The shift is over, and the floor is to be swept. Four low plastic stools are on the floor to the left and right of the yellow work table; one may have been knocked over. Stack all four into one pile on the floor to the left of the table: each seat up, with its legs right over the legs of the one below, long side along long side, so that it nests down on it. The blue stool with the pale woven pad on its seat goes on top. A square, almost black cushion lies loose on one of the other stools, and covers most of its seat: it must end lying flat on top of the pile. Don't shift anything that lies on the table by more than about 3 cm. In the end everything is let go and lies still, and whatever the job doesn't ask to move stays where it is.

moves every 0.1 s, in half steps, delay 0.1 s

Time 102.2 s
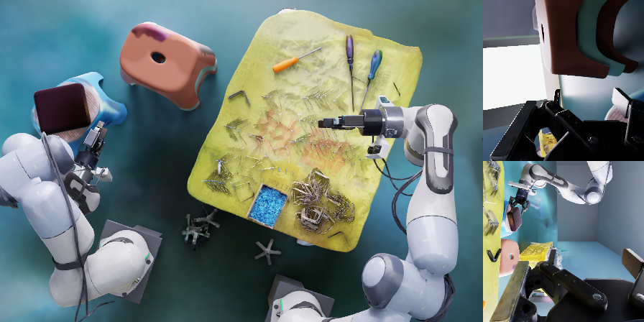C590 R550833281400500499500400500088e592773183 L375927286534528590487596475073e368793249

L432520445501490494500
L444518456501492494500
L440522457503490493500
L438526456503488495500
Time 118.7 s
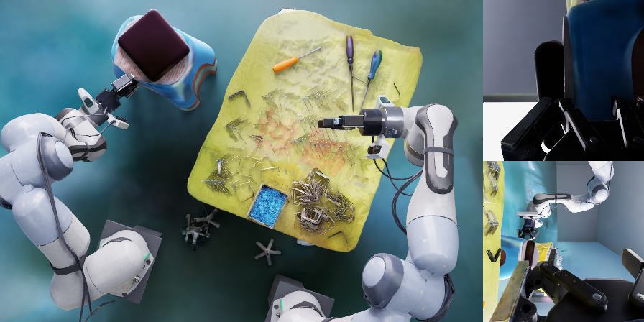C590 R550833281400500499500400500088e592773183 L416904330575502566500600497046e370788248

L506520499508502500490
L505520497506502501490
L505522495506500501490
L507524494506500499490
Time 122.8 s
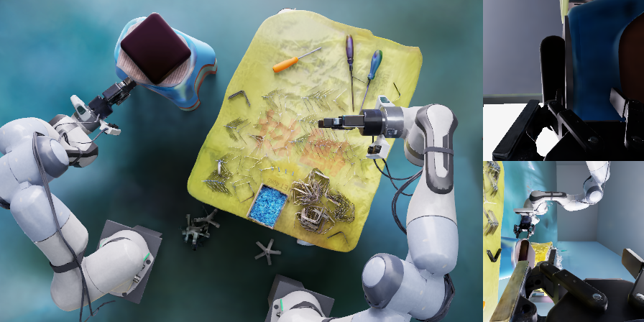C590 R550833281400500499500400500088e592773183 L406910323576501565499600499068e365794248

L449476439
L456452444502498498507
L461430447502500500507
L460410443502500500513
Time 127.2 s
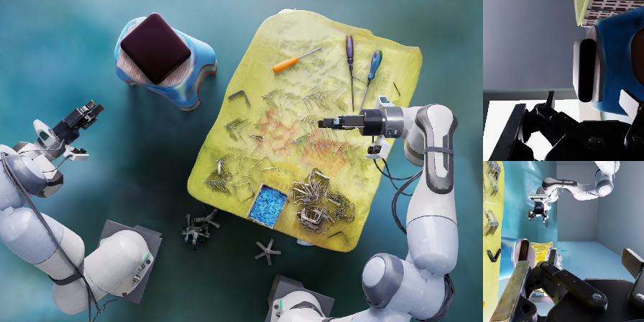C590 R550833281400500499500400500088e592773183 L385890303575500566500600500088e359775234

done
